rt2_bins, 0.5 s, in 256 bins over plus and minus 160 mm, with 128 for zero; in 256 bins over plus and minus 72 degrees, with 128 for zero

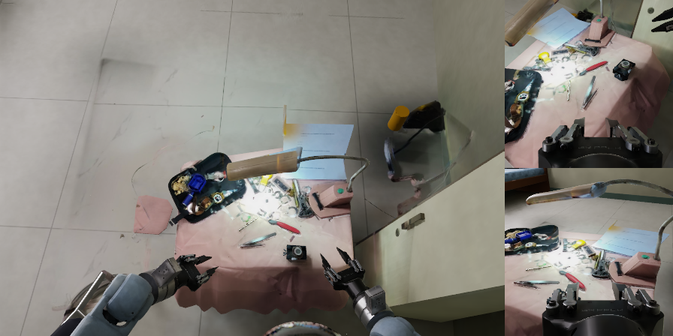R 395 -164 143, 81 35 -47, 39 -92 -1, 50. L 350 163 168, 46 -51 -73, -79 -61 -7, 31. Camera 50 53 1289, 47 1 -88, 3 -100 1

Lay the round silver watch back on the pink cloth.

0 122 144 103 130 123 137 134 145 74 115 134 133 106 179
